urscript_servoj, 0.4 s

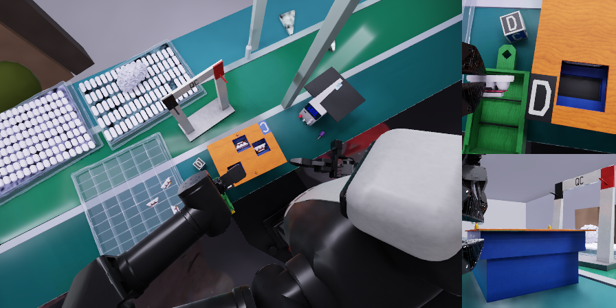R joints 49 -27 1 -108 -84 28 46, 187 -107 113, 66 75 0, 0 0 -100, 19. L joints -117 67 -130 -150 56 73 -14, 283 258 166, 13 0 -99, -99 0 -13, 7. Camera 227 192 927, 16 -10 -98, -53 -85 0
servoj([0.8631, -0.4744, 0.0251, -1.8827, -1.4604, 0.4811, 0.7998]) # right
rq_move(201) # right
servoj([-2.0490, 1.1713, -2.2704, -2.6210, 0.9727, 1.2718, -0.2407]) # left
rq_move(237) # left

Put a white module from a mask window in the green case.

rq_move(199) # right
servoj([-1.9502, 1.2215, -2.4662, -2.6024, 0.7163, 1.1794, -0.1829]) # left
rq_move(255) # left
